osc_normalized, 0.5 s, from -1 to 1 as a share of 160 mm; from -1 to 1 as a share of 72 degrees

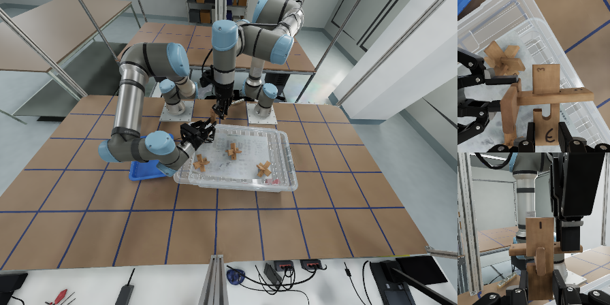R 416 -36 329, -83 55 -2, 55 83 -2, 28. L 400 20 365, 1 1 -100, -82 57 0, 28. Camera 870 7 819, -49 7 -87, 2 100 6

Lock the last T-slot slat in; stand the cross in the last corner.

[-0.048, 0.035, 0.007, 0.000, 0.001, -0.003, 1.00, 0.000, 0.000, 0.000, 0.000, 0.000, 0.000, 1.00]
